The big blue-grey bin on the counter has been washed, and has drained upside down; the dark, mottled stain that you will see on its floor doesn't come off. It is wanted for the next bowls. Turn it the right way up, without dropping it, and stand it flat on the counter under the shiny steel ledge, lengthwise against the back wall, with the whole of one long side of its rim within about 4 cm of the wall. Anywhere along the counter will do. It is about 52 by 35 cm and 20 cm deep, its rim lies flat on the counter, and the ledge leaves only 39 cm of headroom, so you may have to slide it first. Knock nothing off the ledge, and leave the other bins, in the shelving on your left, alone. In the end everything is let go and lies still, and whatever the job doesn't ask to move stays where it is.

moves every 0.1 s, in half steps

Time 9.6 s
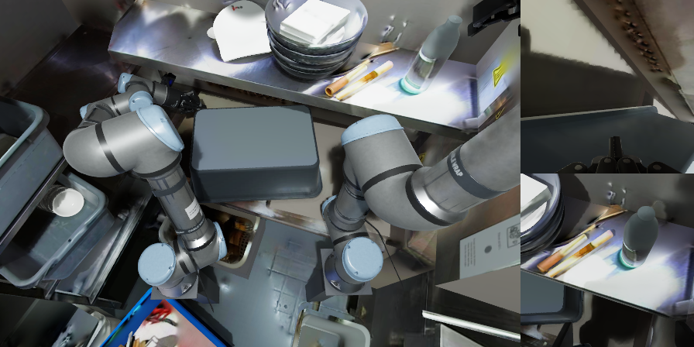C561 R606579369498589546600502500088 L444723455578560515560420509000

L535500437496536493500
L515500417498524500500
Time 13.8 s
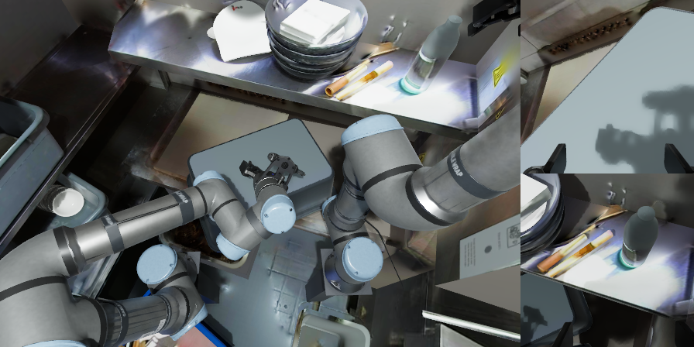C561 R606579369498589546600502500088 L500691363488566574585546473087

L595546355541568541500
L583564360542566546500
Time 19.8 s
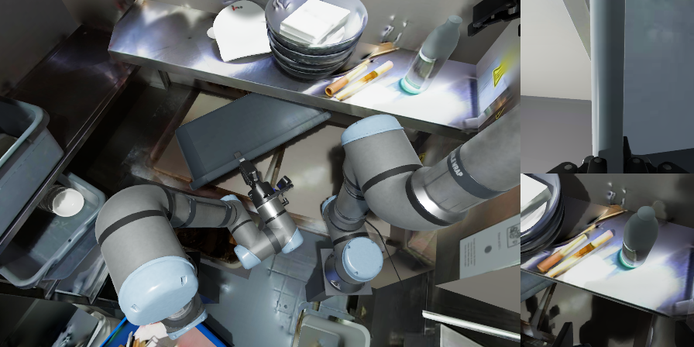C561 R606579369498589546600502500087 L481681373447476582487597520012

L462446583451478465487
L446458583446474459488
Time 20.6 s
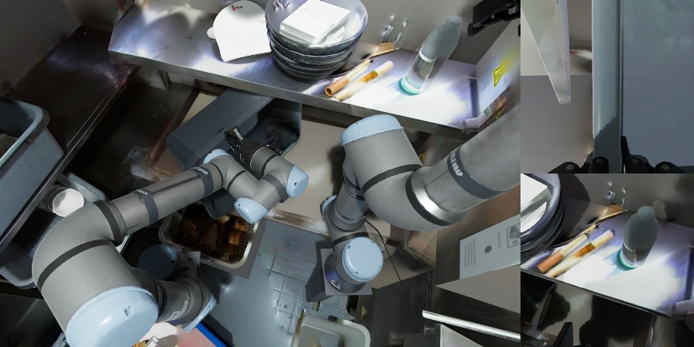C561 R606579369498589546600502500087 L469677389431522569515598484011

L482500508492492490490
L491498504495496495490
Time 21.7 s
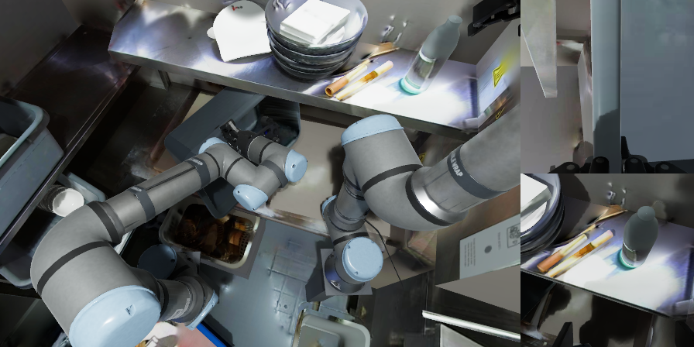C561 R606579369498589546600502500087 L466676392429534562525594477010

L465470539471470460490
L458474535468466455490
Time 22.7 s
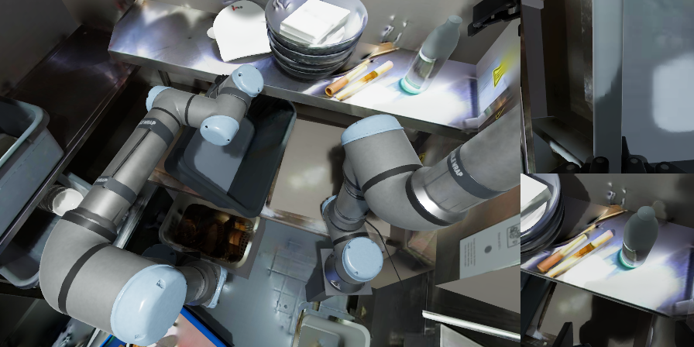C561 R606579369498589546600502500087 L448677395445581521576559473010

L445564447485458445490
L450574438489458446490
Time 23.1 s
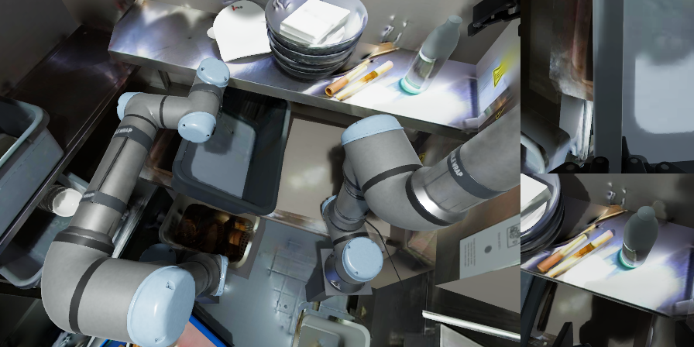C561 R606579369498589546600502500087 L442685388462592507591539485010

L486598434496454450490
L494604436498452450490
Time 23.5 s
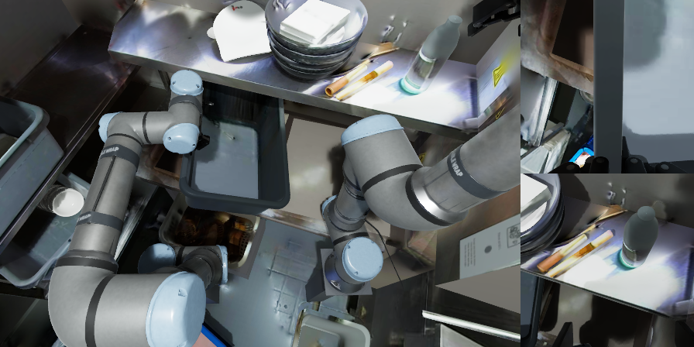C561 R606579369498589546600502500087 L440697380481598501598519503010

L515602456507444458490
L521594468507442463490
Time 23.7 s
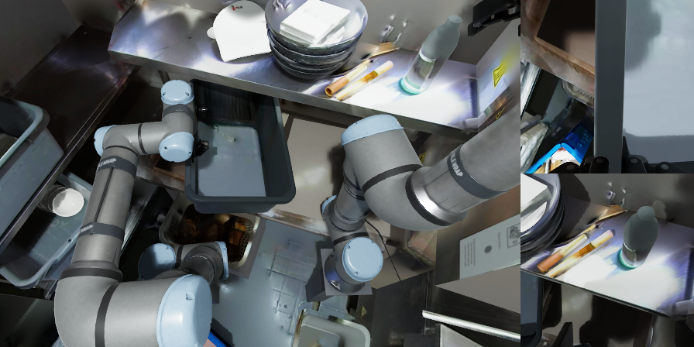C561 R606579369498589546600502500087 L441703377490600500598510515010

L533582477508438467490
L541572486509436471490
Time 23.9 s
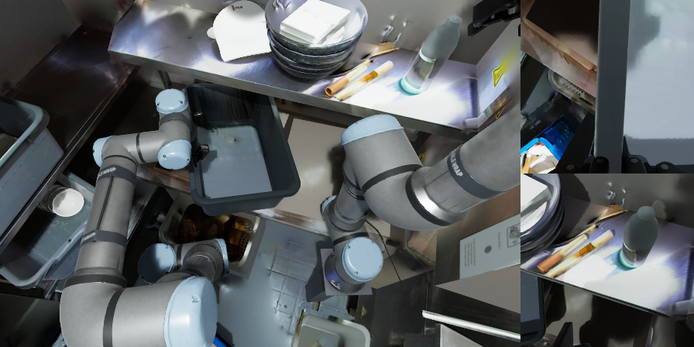C561 R606579369498589546600502500087 L443709376497600501596502527010

L552562491508434477490
L559554494509434482490
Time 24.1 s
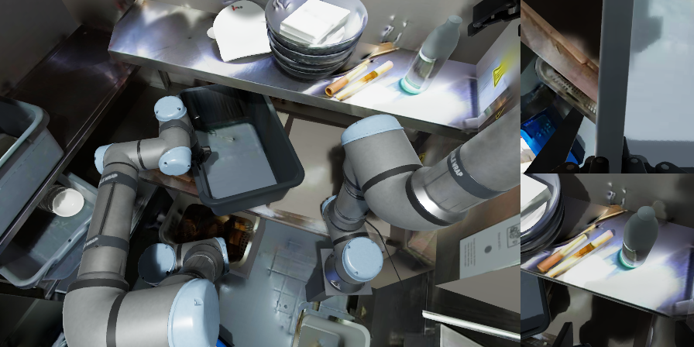C561 R606579369498589546600502500087 L445713375502600502592497540010

L562546499508432485490
L565540502507432487490
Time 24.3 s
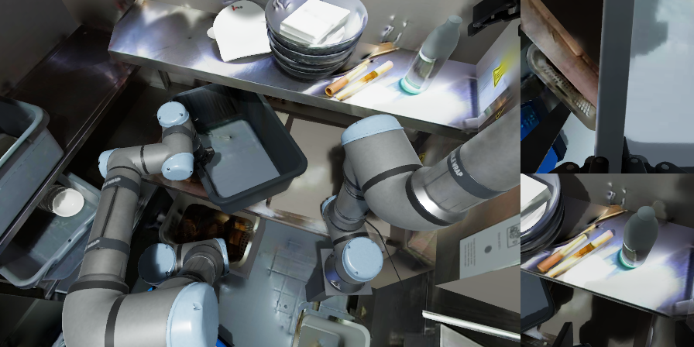C561 R606579369498589546600502500087 L449715375505600505585493552010

L566534517509432490490
L565530529508430492490
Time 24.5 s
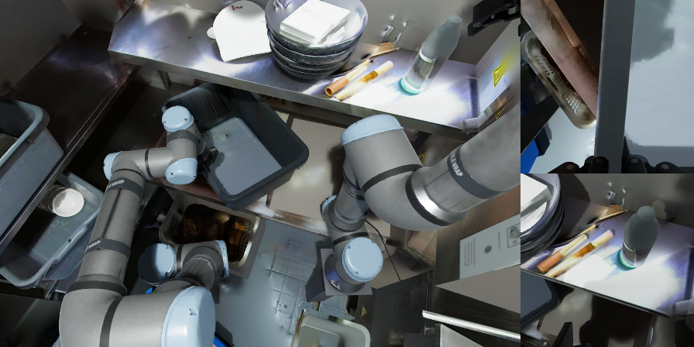C561 R606579369498589546600502500087 L453717375506600507577491564011

L568526550508430494490
L571522570506430493490
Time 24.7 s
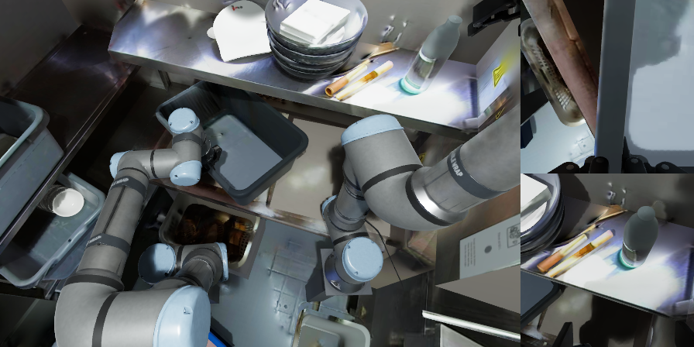C561 R606579369498589546600502500087 L457719378507599510566488574011

L576516592505430497490
L579510613505432497490
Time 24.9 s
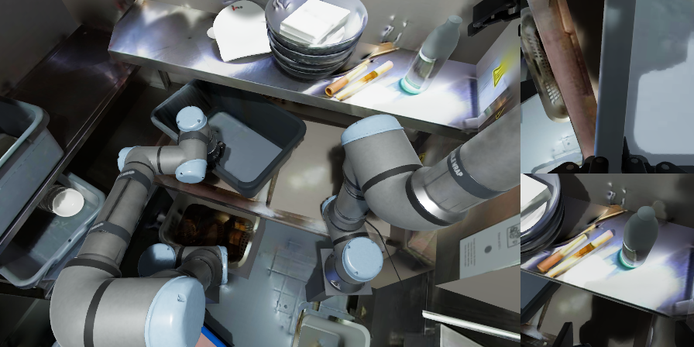C561 R606579369498589546600502500087 L460720381507599511558487581011

L578506631502440499490
L577504643502450499490
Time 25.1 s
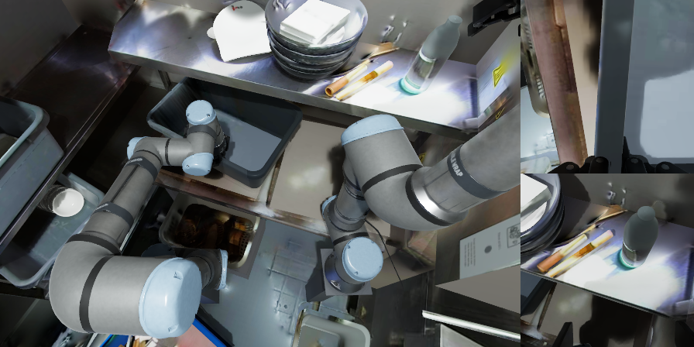C561 R606579369498589546600502500087 L465720388505599512546487588011

L566504637502466500490
L557506626502478500490
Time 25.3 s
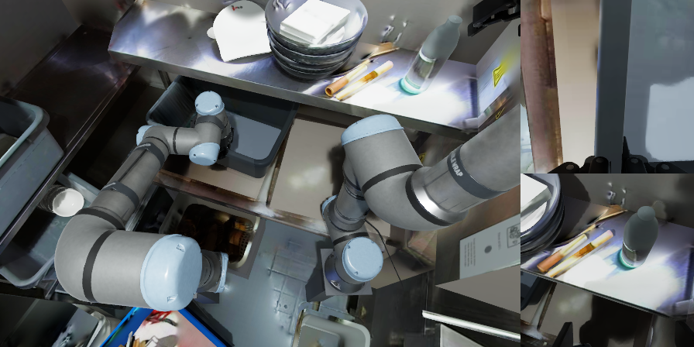C561 R606579369498589546600502500087 L470721398504599513536486592011

L544506604502488500490
L534506585502494500490
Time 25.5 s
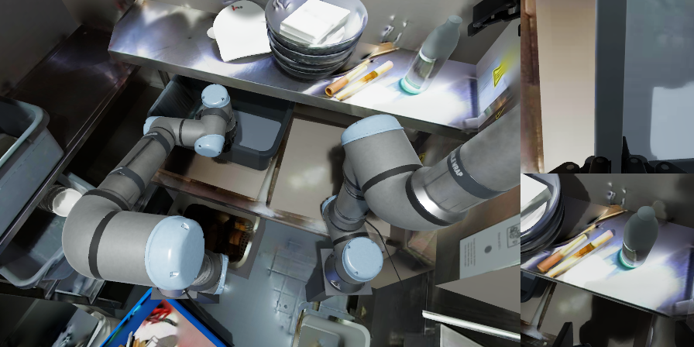C561 R606579369498589546600502500087 L473721405504599513533486593010

L523504557
L513502536
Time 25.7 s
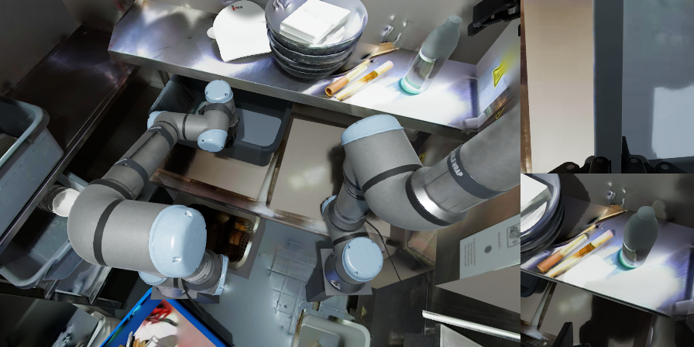C561 R606579369498589546600502500087 L474721409504599514532486594010

L507502520
L503500511
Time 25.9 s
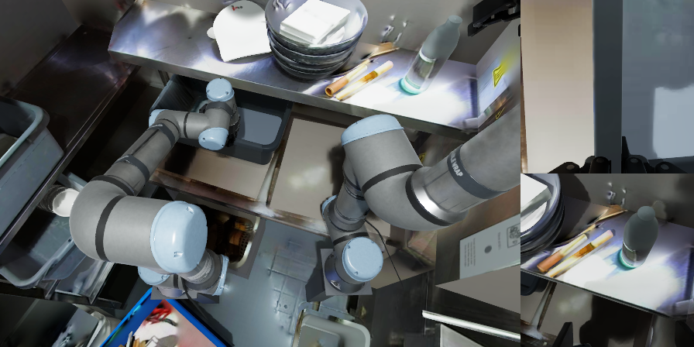C561 R606579369498589546600502500087 L475721410503599514532486594010

L502500507
L501500504
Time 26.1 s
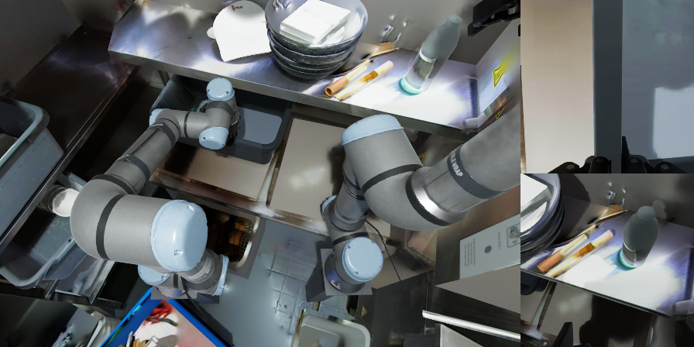C561 R606579369498589546600502500087 L475721411503599514532486594010

hold
hold
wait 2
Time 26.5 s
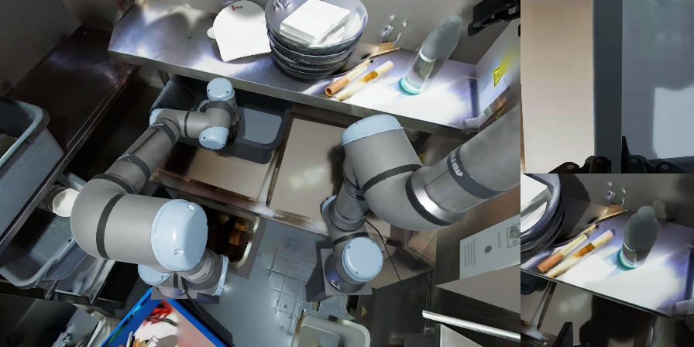C561 R606579369498589546600502500087 L475721411503599514532486594010

L500502500500500500540
L500502500500500500540
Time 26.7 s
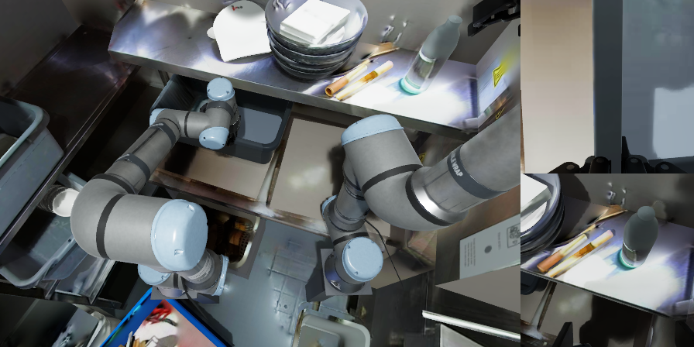C561 R606579369498589546600502500087 L475721411503599514532486594010

L500502498498500500540
L500500498498500500540
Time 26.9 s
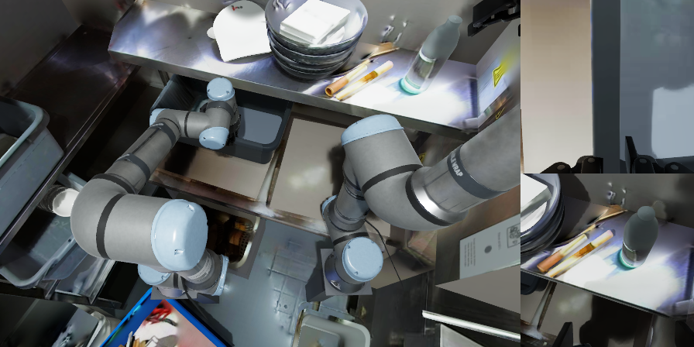C561 R606579369498589546600502500087 L475721411503599514532485594030

L500484494498500500528
L498466491498500500513
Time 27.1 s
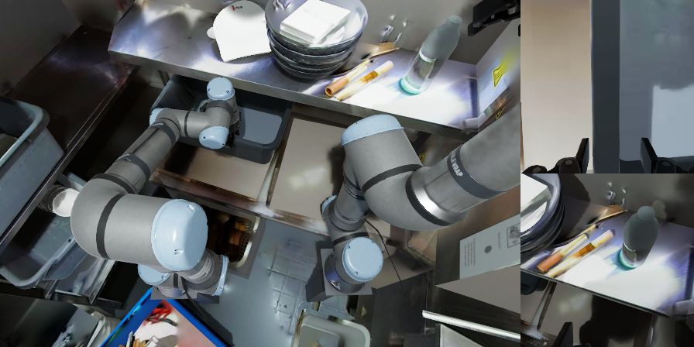C561 R606579369498589546600502500087 L475721411503599514532486594050

L498438485
L495412480
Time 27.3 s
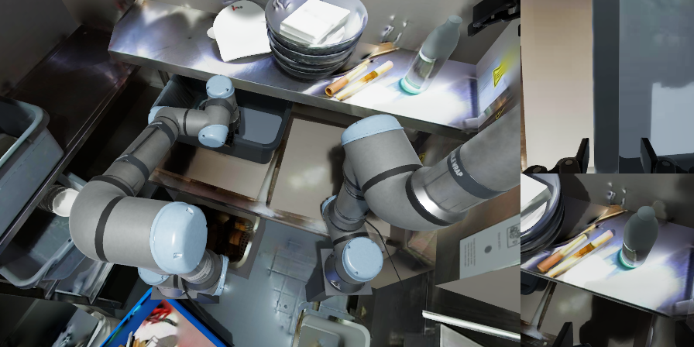C561 R606579369498589546600502500087 L475718411503599514532486594050

L488402460
L482398442
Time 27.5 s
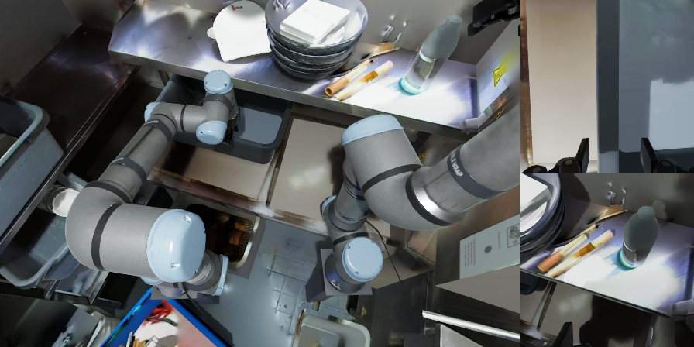C561 R606579369498589546600502500087 L475712409503599514532486594050

L470410414
L464424392
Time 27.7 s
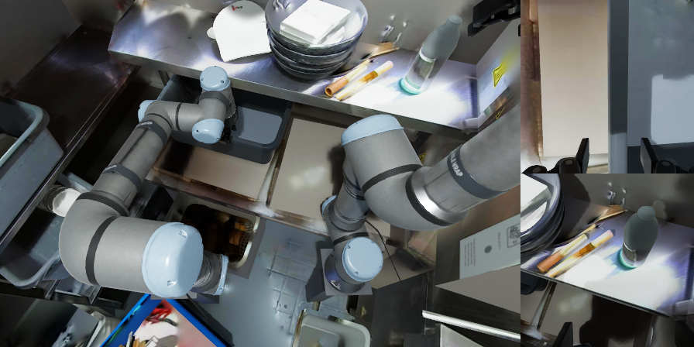C561 R606579369498589546600502500087 L474707406503599514532486594050

L463444387
L463464387
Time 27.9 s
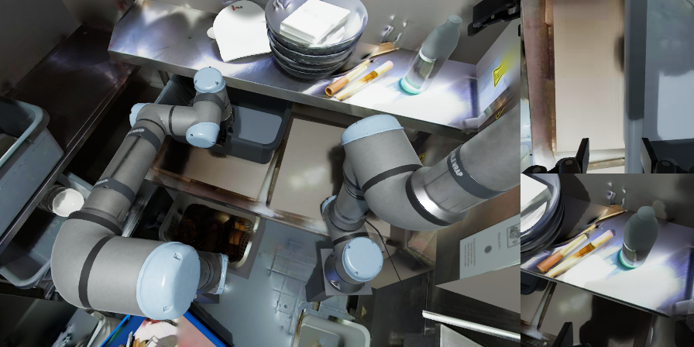C561 R606579369498589546600502500087 L471702398503599514532485594050

L472480414
L482492442
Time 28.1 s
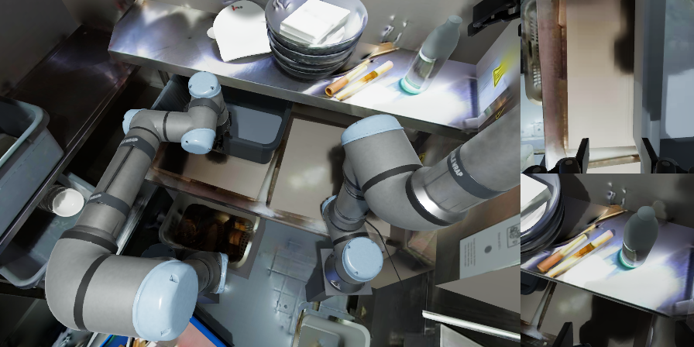C561 R606579369498589546600502500087 L469700393503599514532485594050

L490498465
L495502480
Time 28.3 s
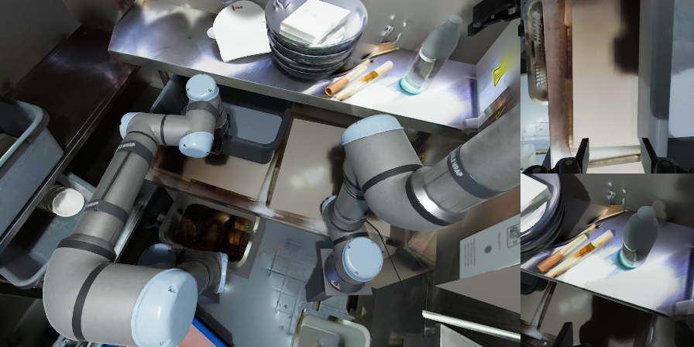C561 R606579369498589546600502500087 L468699391503599514532485594050

L499502489
L498504491
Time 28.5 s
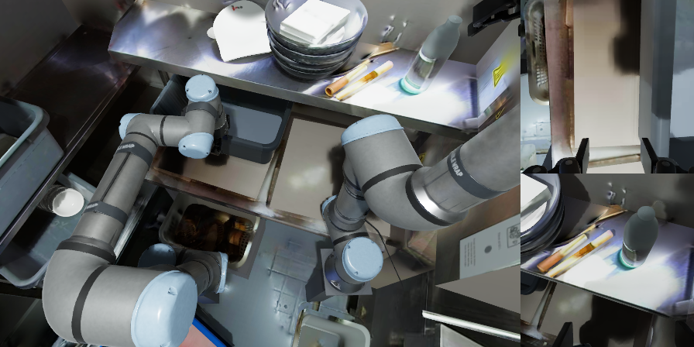C561 R606579369498589546600502500087 L468699390503599514532485594050

L500504494
L500504494
L499504496
L499504496
L499504496
L499504496
L499504496
L501504494
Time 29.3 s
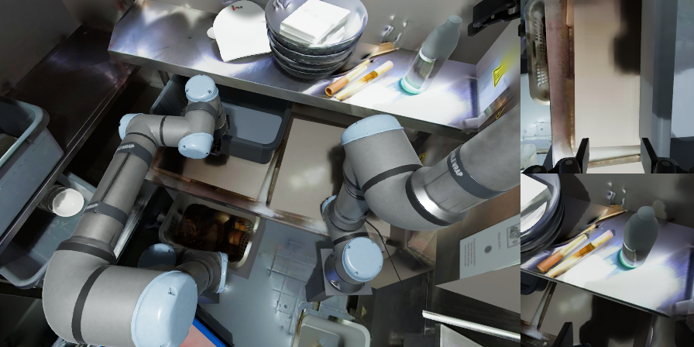C561 R606579369498589546600502500087 L468700390504599514532486594050

L501502496
hold
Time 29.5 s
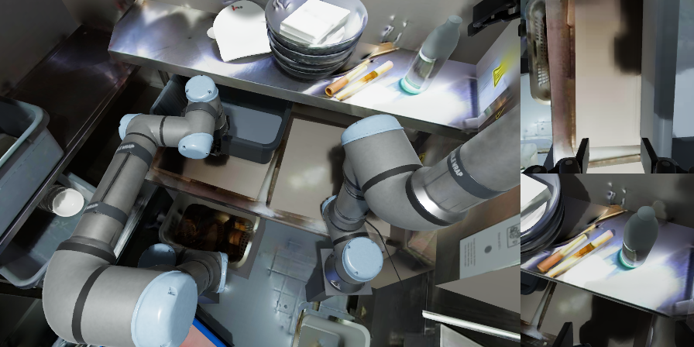C561 R606579369498589546600502500087 L468700390504599514532486594050

hold
hold
